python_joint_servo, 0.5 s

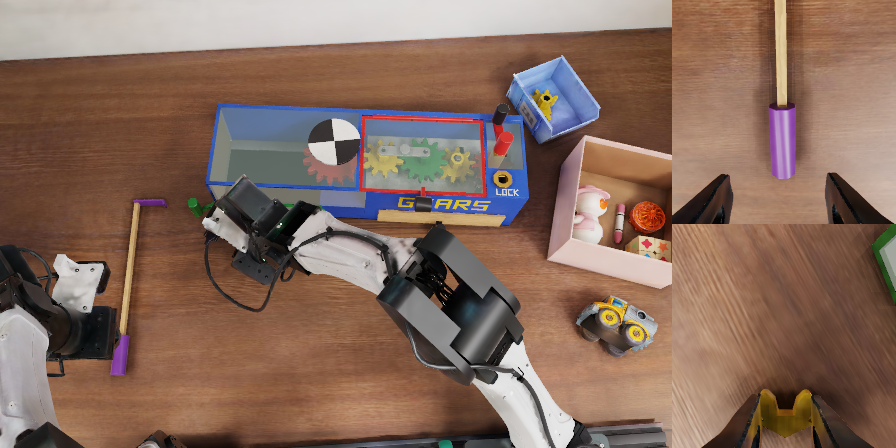R joints 49 132 92 -24 -5 -12, 335 160 14, 21 40 -89, 89 -46 0, 25. L joints 34 77 46 -54 4 36, 191 365 89, 11 -1 -99, -3 -100 0, 45. Camera 28 23 885, 37 -1 -93, -5 -100 -1
right.servo_j([0.855, 2.297, 1.599, -0.412, -0.096, -0.217])
right.gripper.move(0.025)
left.servo_j([0.600, 1.348, 0.805, -0.942, 0.066, 0.635])
left.gripper.move(0.045)

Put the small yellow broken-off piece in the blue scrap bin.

right.servo_j([0.833, 2.158, 1.590, -0.536, -0.111, -0.240])
right.gripper.move(0.013)
left.gripper.move(0.046)
